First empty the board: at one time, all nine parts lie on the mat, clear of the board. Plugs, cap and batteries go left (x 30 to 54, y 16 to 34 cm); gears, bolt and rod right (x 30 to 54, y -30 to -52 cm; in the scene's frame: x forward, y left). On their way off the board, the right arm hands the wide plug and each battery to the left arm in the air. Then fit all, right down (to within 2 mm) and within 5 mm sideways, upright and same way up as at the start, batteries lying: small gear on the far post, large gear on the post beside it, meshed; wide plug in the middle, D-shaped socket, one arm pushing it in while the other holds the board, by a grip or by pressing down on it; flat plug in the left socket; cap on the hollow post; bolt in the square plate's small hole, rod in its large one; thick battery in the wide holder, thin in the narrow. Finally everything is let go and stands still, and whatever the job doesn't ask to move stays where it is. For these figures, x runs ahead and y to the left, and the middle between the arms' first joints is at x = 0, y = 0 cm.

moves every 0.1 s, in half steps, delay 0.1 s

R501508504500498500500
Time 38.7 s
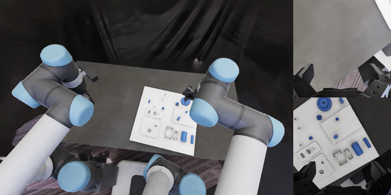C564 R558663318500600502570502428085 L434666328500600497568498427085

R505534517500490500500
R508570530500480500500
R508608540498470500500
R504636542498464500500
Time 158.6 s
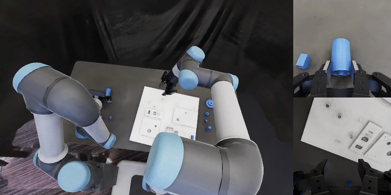C564 R527695358459591489525500403047 L439733368513570570598500481031

L500500500500500500513
L500500500500500500508
L500482500
L500464500
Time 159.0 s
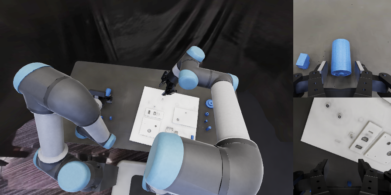C564 R527695358459591489525500403047 L439732368513571570598500481044

L500450500
L500454500
L500472500
L500488500
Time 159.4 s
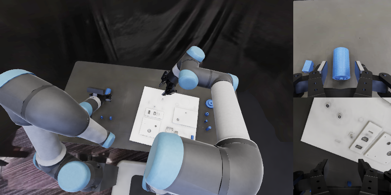C564 R527695358459591489525500403047 L439725368513570570598500481044

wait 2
R502502498500498498500
R511506494502494498500
R525512487505490497500
R539520477509484496500
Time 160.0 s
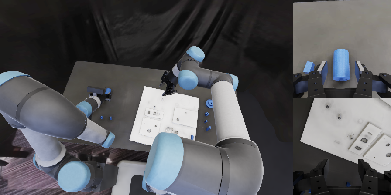C564 R528696358460591489527500404047 L439724368513570570598500481044

R549528467509480494500
R559534459511474494500
R567538452512470492500
R572542445512466490500
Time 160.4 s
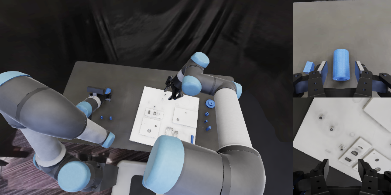C564 R537700352465593490540505408047 L439724368513570570598500481044

R574544437510464490500
R575546429510462490500
R576546423510460490500
R573548419508458489500
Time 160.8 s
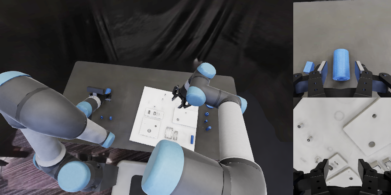C564 R550708341474596490560508421047 L439724368513570570598500481044

R570548414506456491500
R564548413504456491500
R558546412502456492500
R552544412500458492500
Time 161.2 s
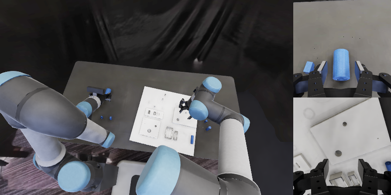C564 R562716326483598488580507440047 L439724368513570570598500481044

R543542415497460493500
R536538419497464493500
R529534424497466495500
R526530432496470497500
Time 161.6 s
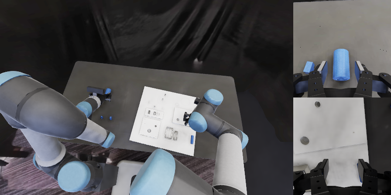C564 R570722311491598484592502462047 L439724368513570570598500481044

R520526441496474499500
R514522452496478499500
R507518463496484499500
R505512476498490500500
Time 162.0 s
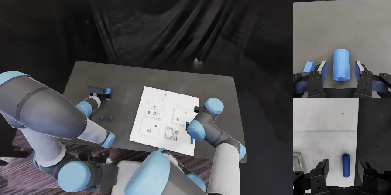C564 R574726302495598481597500477047 L439724368513570570598500481044

R502508488
R499504494
R499504496
R497504495
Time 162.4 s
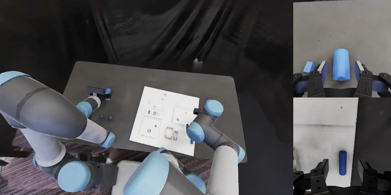C564 R574727300496598480598500480047 L439724368513570570598500481044

R499504496
R497504495
R497504495
R496504497
R498504498
R498504498
R498504498
R498504498
R498504498
R498502498
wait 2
R498510498500500500484
R498518498500502500484
R500520498500502500484
R500518498
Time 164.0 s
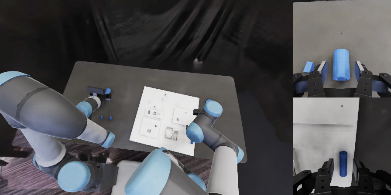C564 R574729299496598480598500480031 L439724368513570570598500481044

R500518498
R498520498
R500514500
R498510500
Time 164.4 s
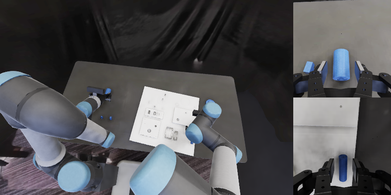C564 R574732299496598480598500479030 L439724368513570570598500481044

R498508500
R498506500500500500470
R500502500500500502470
R500498498500500502472
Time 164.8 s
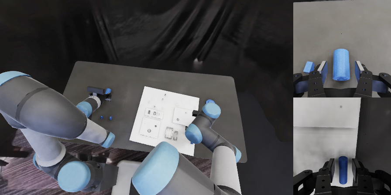C564 R574733299496598480598500479021 L439724368513570570598500481044

R500498498500500500486
R500478500500500500487
R500458500500500500487
R500462502
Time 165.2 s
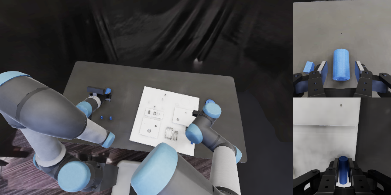C564 R574731299495598480598500479014 L439724368513570570598500481044

R502482502
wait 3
R499498504
R498496510500504498490
R497494518500508498490
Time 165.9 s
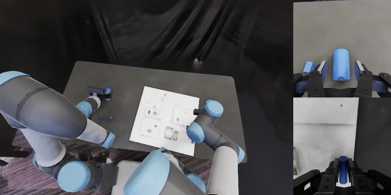C564 R574728299495598480598500479014 L439724368513570570598500481044

R492490529502514498490
R488488538502518498490
R483484548505522497490
R479482553503526496490
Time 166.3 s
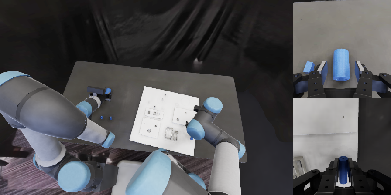C564 R573726305495598482595499470014 L439724368513570570598500481044

R474480560505528497490
R471480566504532499490
R464478570504534499490
R457476573504536499490
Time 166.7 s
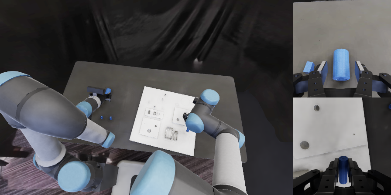C564 R568722316494599486588499453014 L439724368513570570598500481044

R450476576502536498490
R444476577504538501490
R438476576502540502490
R433476572502540502490
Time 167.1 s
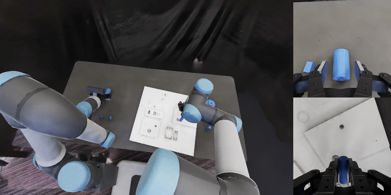C564 R559718329491599490575500434014 L439724368513570570598500481044

R429476570500538502490
R426476567499538504490
R423476562499536504490
R421480558499536506490
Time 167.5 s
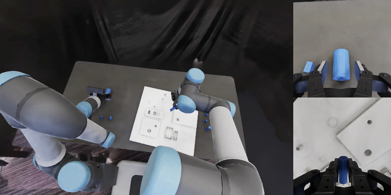C564 R547713342488599493557501418014 L439724368513570570598500481044

R423480552497532504490
R426482547497530506490
R431484539497528504490
R437488532497524506490
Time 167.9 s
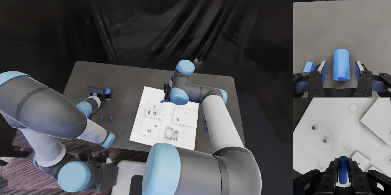C564 R533709351484598495539501408014 L439724368513570570598500481044

R444488526495522503490
R453490521495516503490
R466494516498512502490
R478498510500506502490
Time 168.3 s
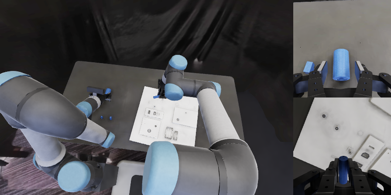C564 R524707356481598495527500404014 L439724368513570570598500481044

R489500504
R496500501
hold
hold
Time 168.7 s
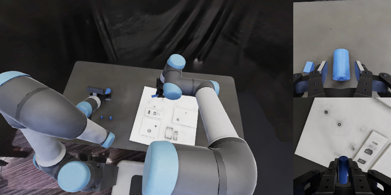C564 R522707357480598495525500403014 L439724368513570570598500481044

hold
L518500502500506500500
L564496505498526502500
L629488505496554501500
L688472496496580499500
L724452481498598498500
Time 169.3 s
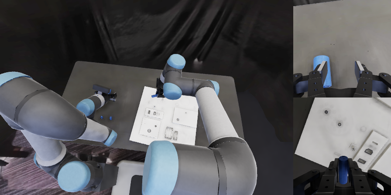C564 R522707357480598495525500403014 L453723368527572564592500462044

L734432458503606494500
L721416442506604491500
L691410430509592487500
L648416433509574487500
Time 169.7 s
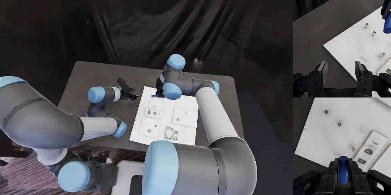C564 R522707357480598495525500403014 L492711361562569536552498414044

L593440451508548489500
L541470476505522495500
L511492494502506498500
hold
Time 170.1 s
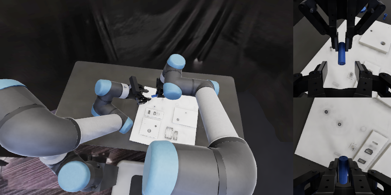C564 R522707357480598495525500403014 L508702353574564520526500403044

hold
hold
hold
L506504499500500500486
L512506502500500500486
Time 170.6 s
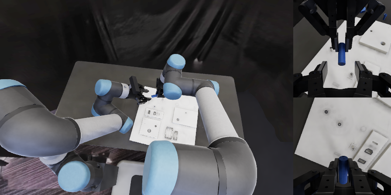C564 R522707357480598495525500403014 L508702353574564520526500403044

L514508503500500500487
L512506502
L510508502
L510508502
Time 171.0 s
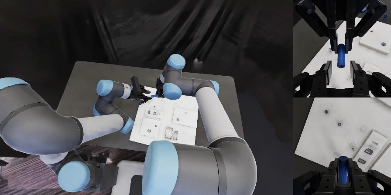C564 R522707357480598495525500403014 L510703353574564520526500403030

L509508504
L510506502
L510506502
L508506502
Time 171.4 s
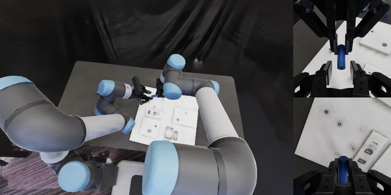C564 R522707357480598495525500403014 L511704354574564520526500403030

L507506504
L506504503
L506504501
L506504501
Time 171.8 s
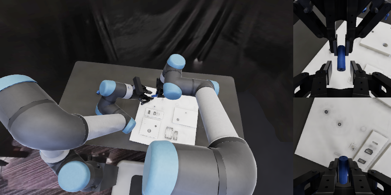C564 R522707357480598495525500403014 L512705354574564520526500403030

L506506501
L506506501
L506504501
L506504501
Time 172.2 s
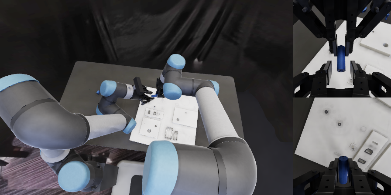C564 R522707357480598495525500403014 L513706354574564520526500403030

L506502501
L504504501
L504504501
L504506503
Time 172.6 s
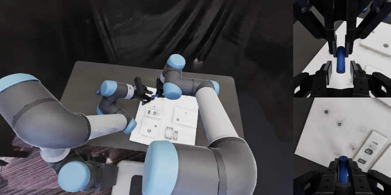C564 R522707357480598495525500403014 L514706354574564520526500403030

L504504501500500500470
L504502501500500500470
L502500500500500500471
L502500500500500500486
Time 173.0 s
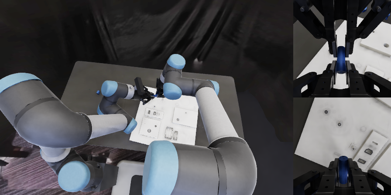C564 R522707357480598495525500403014 L514706354574564520526500403014

L502500500500500500486
L502500500500500500486
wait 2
R500500500500500500517
R500500500500500500517
R500500500500500500517
